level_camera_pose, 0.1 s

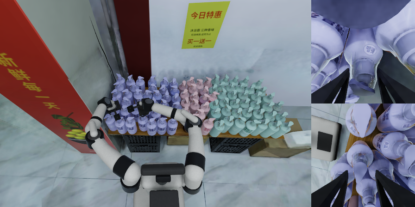R -104 1062 584, -17 98 -3, -29 -2 96, 48. L -330 1115 653, -15 94 30, -91 -1 -43, 48. Camera 1308, 0 85 53, 100 0 0
R474765396483598497471498596048 L418779413485594530409499457048

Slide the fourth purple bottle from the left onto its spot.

R474766396483598496472499596049 L418778414485594530409499458049
